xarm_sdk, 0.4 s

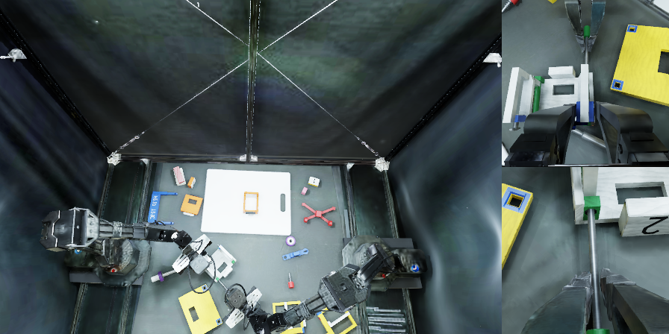R -111 63 25, 57 59 -57, 71 -70 -1, 5. L -30 149 66, -37 -45 -81, -73 68 -4, 20. Camera -177 10 1254, 42 -2 -91, 2 -100 3
right.set_servo_cartesian([-111.3, 62.9, 24.7, -178.5, -55.0, 44.3])
right.set_gripper_position(64)
left.set_servo_cartesian([-29.9, 148.6, 65.8, -176.9, -35.5, -135.0])
left.set_gripper_position(269)

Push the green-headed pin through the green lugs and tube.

right.set_servo_cartesian([-106.5, 70.4, 27.6, -178.4, -55.7, 44.8])
right.set_gripper_position(0)
left.set_servo_cartesian([-32.3, 151.9, 63.9, -176.6, -35.5, -136.0])
left.set_gripper_position(0)
